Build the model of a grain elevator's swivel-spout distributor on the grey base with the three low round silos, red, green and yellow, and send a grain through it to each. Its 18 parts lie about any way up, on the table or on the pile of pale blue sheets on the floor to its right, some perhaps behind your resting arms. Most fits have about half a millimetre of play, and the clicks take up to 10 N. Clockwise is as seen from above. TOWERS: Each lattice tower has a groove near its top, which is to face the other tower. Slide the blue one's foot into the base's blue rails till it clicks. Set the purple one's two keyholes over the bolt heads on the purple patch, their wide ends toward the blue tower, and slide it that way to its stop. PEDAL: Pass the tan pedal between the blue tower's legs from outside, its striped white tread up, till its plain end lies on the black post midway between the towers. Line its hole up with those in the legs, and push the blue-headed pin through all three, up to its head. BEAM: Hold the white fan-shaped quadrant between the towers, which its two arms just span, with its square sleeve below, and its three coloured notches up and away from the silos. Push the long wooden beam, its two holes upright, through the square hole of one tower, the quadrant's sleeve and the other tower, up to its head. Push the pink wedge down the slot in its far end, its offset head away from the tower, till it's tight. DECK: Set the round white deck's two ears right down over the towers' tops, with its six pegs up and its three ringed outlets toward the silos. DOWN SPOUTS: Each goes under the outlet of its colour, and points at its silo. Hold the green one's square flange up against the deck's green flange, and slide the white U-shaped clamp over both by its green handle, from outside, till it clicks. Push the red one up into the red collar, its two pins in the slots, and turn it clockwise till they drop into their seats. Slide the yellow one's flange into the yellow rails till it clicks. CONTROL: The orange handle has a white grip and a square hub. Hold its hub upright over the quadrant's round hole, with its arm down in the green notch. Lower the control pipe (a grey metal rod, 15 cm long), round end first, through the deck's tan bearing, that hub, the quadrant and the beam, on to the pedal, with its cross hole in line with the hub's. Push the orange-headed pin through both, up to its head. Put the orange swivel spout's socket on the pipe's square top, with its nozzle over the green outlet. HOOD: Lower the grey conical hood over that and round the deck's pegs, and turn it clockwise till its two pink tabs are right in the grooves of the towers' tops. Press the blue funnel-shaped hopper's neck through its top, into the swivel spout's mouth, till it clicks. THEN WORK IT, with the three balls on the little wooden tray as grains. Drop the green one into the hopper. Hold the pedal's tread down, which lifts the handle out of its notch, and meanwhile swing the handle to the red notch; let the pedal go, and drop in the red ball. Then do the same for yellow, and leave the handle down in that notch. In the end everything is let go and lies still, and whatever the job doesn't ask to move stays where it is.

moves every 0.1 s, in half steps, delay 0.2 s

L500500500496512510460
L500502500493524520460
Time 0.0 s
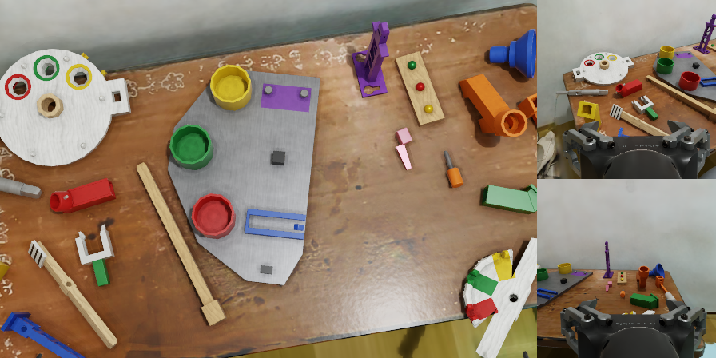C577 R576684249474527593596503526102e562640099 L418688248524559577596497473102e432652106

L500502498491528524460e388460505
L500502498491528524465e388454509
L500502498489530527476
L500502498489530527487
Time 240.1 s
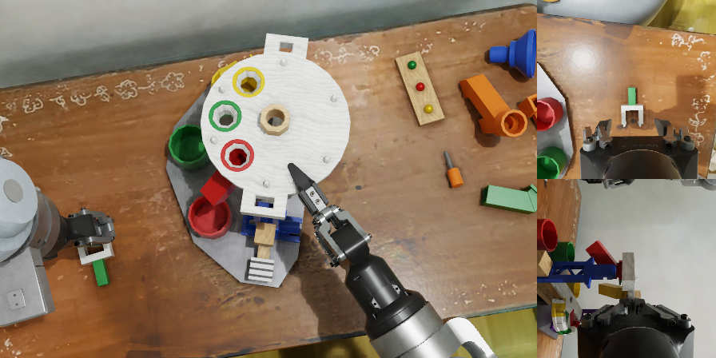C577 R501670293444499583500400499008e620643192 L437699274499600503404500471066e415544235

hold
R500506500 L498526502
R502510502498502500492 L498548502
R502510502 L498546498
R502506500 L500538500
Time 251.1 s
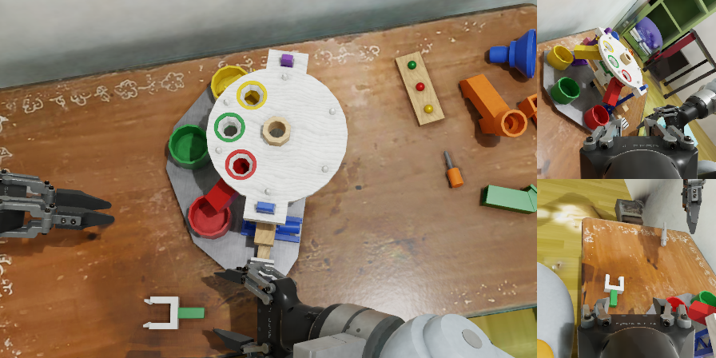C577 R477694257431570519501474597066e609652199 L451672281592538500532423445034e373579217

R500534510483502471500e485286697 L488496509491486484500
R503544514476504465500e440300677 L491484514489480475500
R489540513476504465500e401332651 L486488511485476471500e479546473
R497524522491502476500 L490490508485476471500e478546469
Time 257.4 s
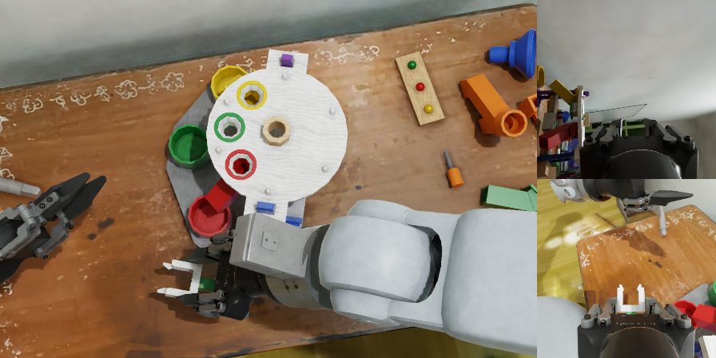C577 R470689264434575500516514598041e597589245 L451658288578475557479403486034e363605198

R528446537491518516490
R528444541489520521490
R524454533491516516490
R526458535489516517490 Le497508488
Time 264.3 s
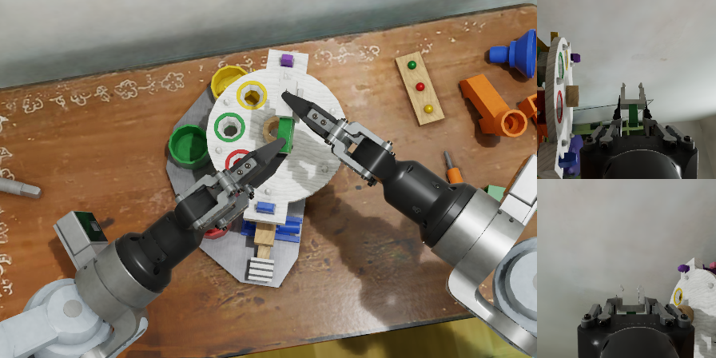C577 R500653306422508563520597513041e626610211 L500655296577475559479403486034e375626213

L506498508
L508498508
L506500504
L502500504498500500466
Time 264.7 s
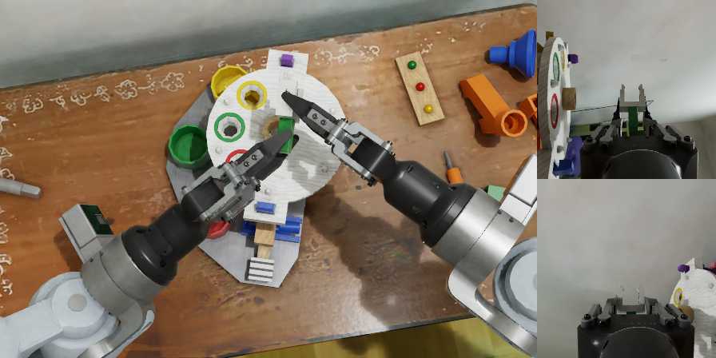C577 R500653306422508563520597513041e626610211 L502654297577475559479403486034e375629212

L498502502498498500466e500508492
L498500500500500500477e500508492
L498502498500500500487
L500502498500500500487
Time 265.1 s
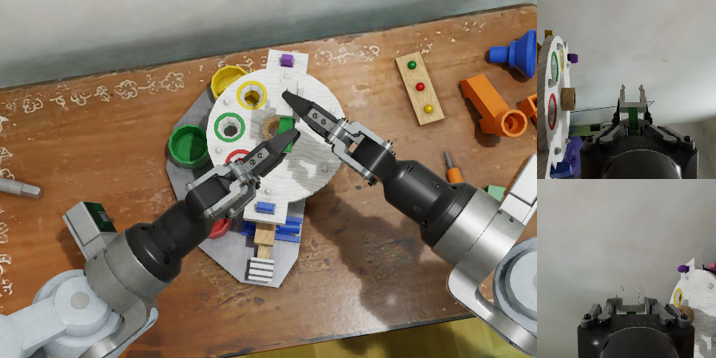C577 R501653306423508563520597513041e626610211 L503654298577475559479403487014e376630212

L500502498500500500487
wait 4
R500500500500500500517
R500500500500500500517
R500498500500500500515
R500500500500500500505
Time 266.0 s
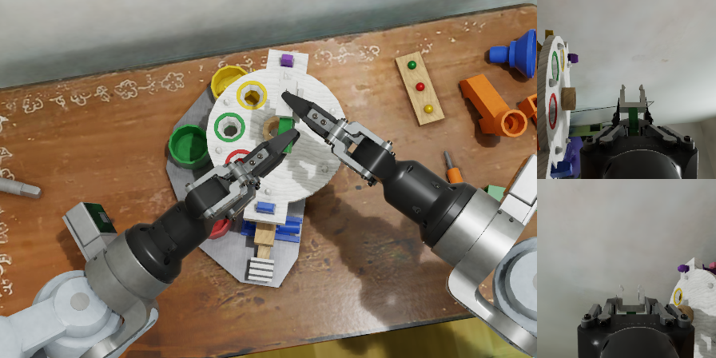C577 R500653306422508563520597513046e626610212 L503654298577475559479403487014e376630212

hold
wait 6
R525498481 L504500502508508510490
R548496462 L508502502515516519490
R544500466 L502502510513512517490
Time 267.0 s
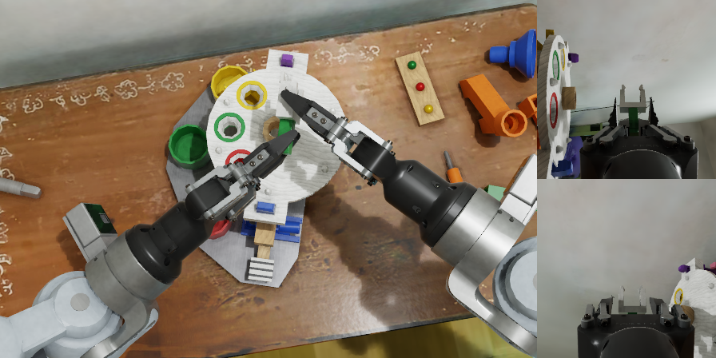C577 R501653305422507563520597513056e627609210 L503654297578475558480403486014e376630212

R529504481502492490500 L504502510513514519490
R525506489505484480500 L512506505517520523490
R536504508507482474495 L511502514521520525490
R533504512507480470495 L513504513519520527490
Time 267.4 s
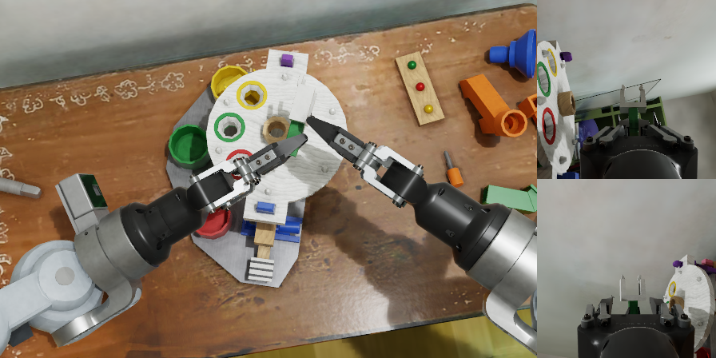C577 R507653299420510559523596515056e630606203 L505655297587481546491403478014e376626215

R533502516509478470500 L513502511519520527490e507484520
R533498514509478470500e502492498 L513500511521520527490e509486522
R539498516509478470500e500492500 L513498513521520525490
R539496512509478472500 L511496514521522525490
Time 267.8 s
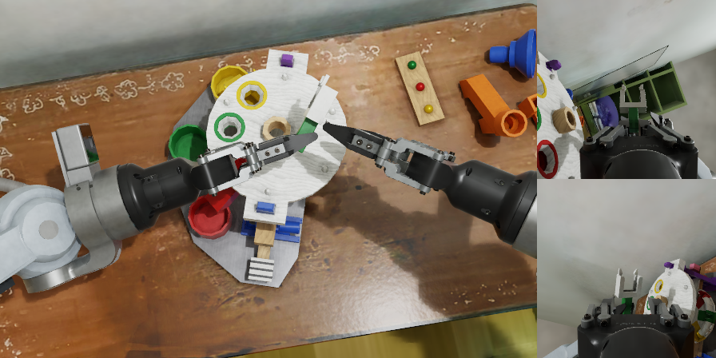C577 R512655299414526545539589524052e631602201 L508657298596494529505407464014e377621219

R539500512509478472500 L509498512519522525490
R534498508511478471500 L509498512519520527490
R536498506509478472500 L508496510521520525490
R538500504509478472500 L506496508521522525490
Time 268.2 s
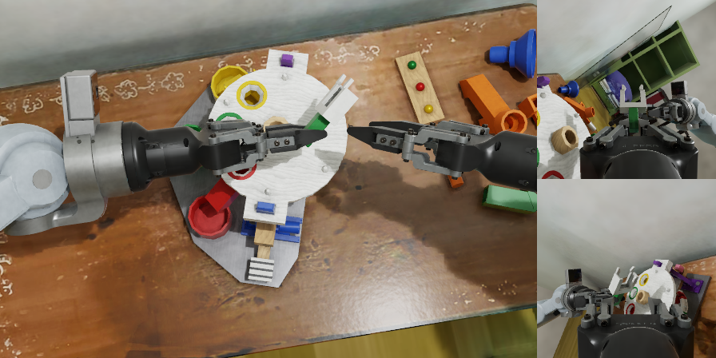C577 R519657299415542532552577537052e631599203 L510657299599509513515415450014e380617225

R540500506509476470500 L502498506513512515490
R540502502509476470500e482410535 L502494508504502504490
R546508502508478468500
R550512500508478468500
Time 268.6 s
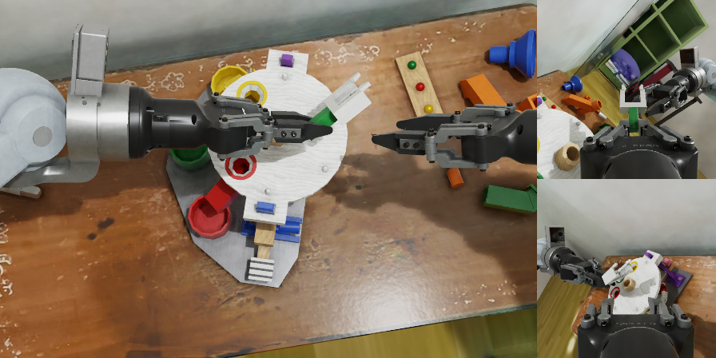C577 R526658298421558519558563551052e629593207 L511657300598522504519423439014e383612230

R548514498507476470500 Le502484506
R548516498507476470500 Le502482508
R550520498506478468500
R548522496506478468500e469442522
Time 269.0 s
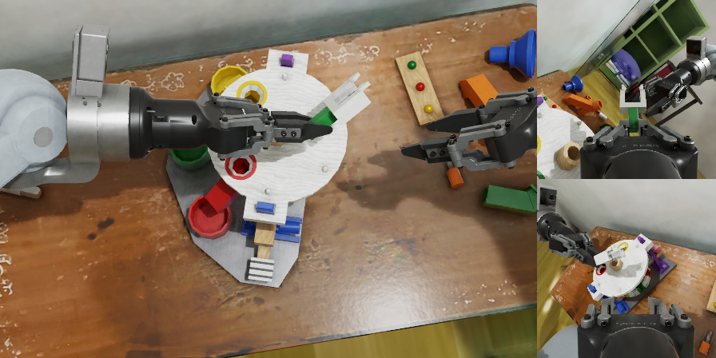C577 R535661297432573510560547564052e624577213 L511657300598522504520423439014e383611231

R548526496507476470500
R550530496509476470500
R548534494507476470500
R544536490507476470500e457446524 Le502484506
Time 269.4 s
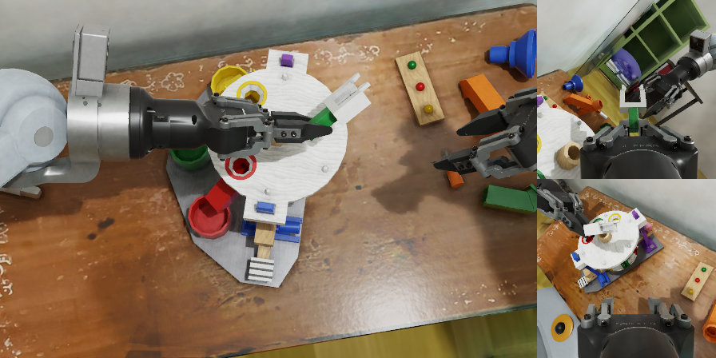C577 R544666296449586503557531577052e618567217 L511657300597522504520423439014e383609231

R544540492507476470500e449442528 Le502482506
R552546492506476468500
R550552492506476468500
R544556490505476470500e451472532
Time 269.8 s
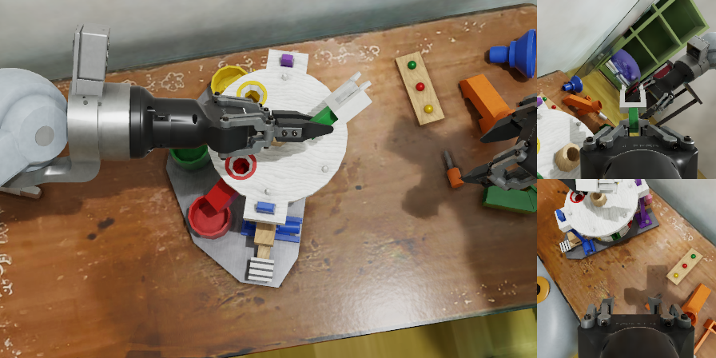C577 R553674294468595501547515587052e611559222 L511657300598522504520423439014e383607232

R537558488505478472500e448472537
R540554490505480474500
R532544492503484480500
R522538493501488486500 Le502486504
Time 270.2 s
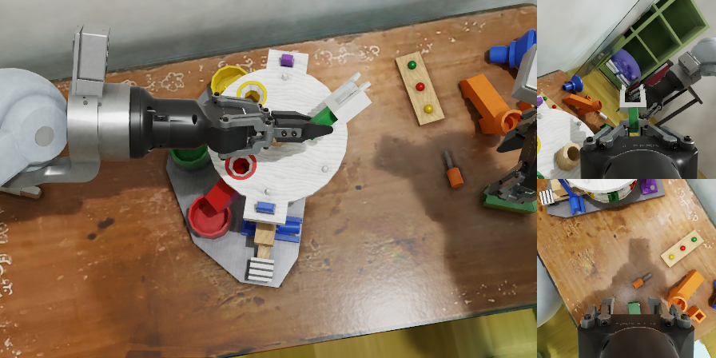C577 R561684294488599502534502594052e603554228 L511657300598522504520423439014e383607232

R518534493501490488500e461488524 Le502484506
R514528495500492490500e457484524
R516522495500494490500
R514516499502496492500
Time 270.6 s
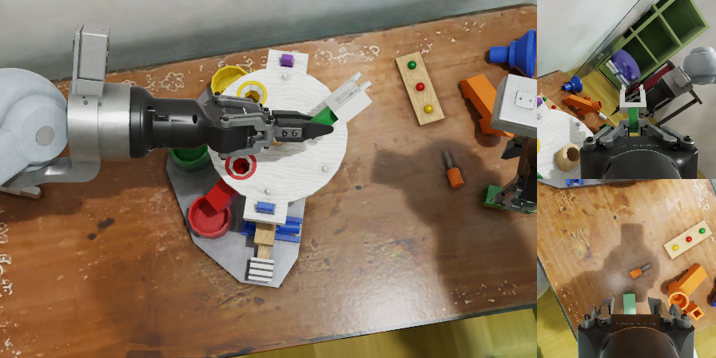C577 R565691293497600503525498597052e598553232 L511657300598522504519423439014e384605233

R512514497502496494500
R508514496e473490513
R508514498500496496500e467488516
R514510499500496492500
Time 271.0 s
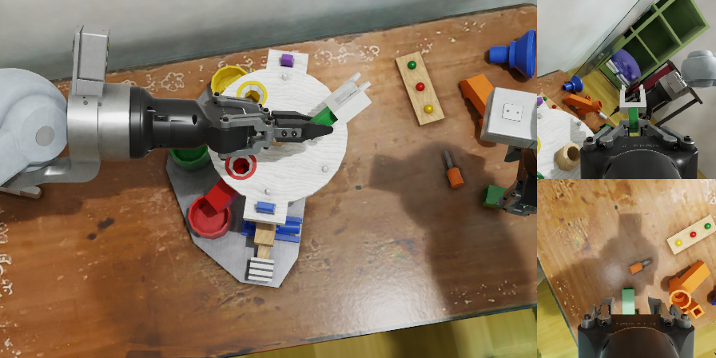C577 R567694293501600504522496597052e594553235 L511657300598522504520423439014e384605233

R512510501502496494500
R508508502 Le502490504
R504504498e490496504 Le502490504
Re490496502
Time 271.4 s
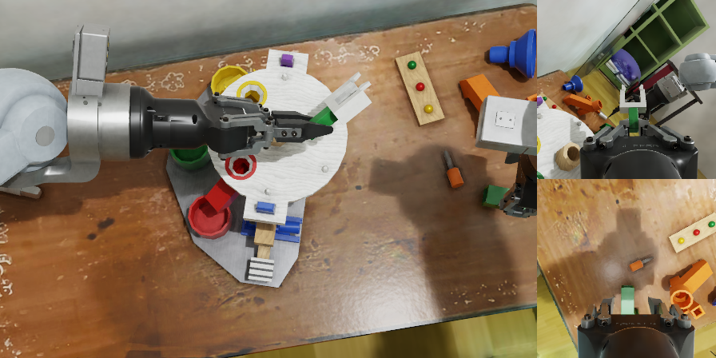C577 R568696293504600505520495598052e589551237 L511657300598522504519423439014e384605233

hold
hold
hold
hold
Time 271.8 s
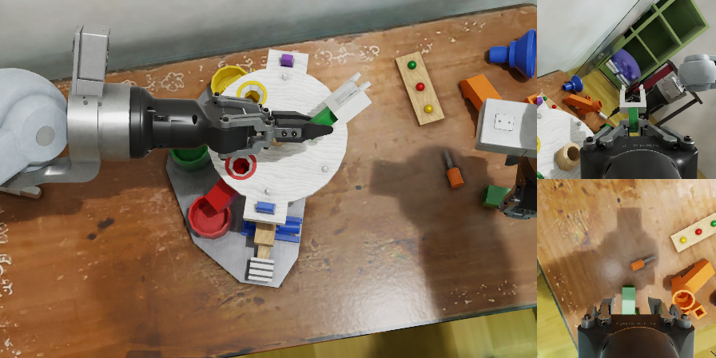C577 R568697292505600504519495598052e588552237 L511657300598522504520423439014e384604233

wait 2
R504526498
R506548498
R506554492498502500500
R506546496
R502536500
R502530500
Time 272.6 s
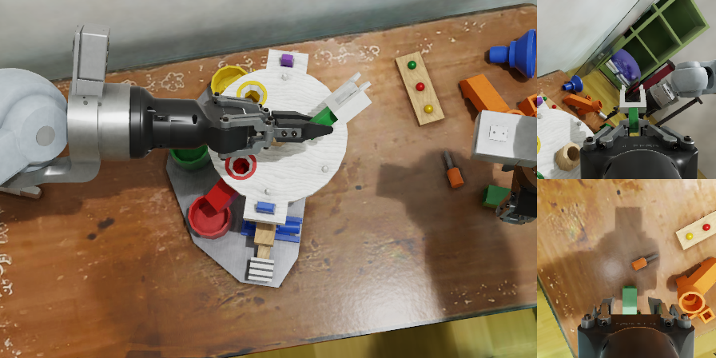C577 R569704292505600505520494598052e588556240 L511657300598522504520423439014e384604233

R500524500
R500516500e486506511
R500514502e484504511
R504514502
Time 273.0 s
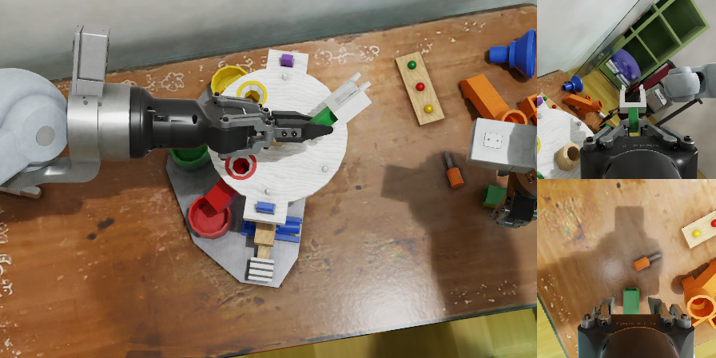C577 R569709292505600504520495598052e588559242 L511657300598522504520423439014e384604233

R504516502
R502518500
R502514502
R500508500500500500460
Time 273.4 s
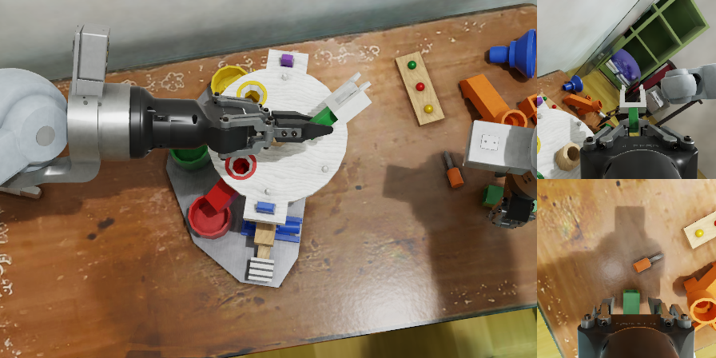C577 R570712292505600504520495598052e586560244 L511657300598522504520423439014e384604233

R500504502500500500460
R500502500500500500460
R498502500500500500476
R498502500500500500476
